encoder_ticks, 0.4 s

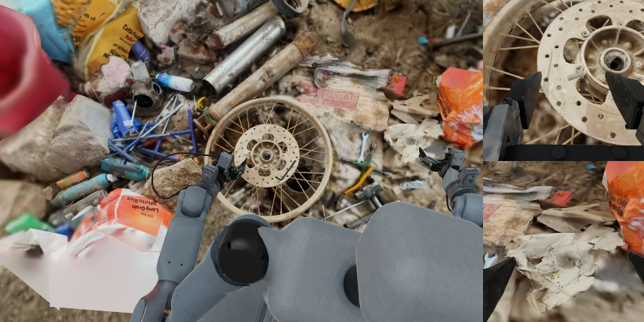R joints -71 61 33 93 17 -27 -20, 535 -331 200, 79 20 -58, 26 -96 2, 101. L joints 113 -66 -49 -112 -27 17 20, 304 326 183, 74 -23 -63, -18 -97 14, 60. Camera -14 217 1431, 24 7 -97, 29 -96 0
1235,2737,2426,3103,2244,1737,1823,101,3328,1294,1488,773,1744,2243,2279,60

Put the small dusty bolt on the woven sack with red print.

1235,2737,2426,3103,2244,1737,1823,101,3298,1401,1493,849,1758,2178,2403,53
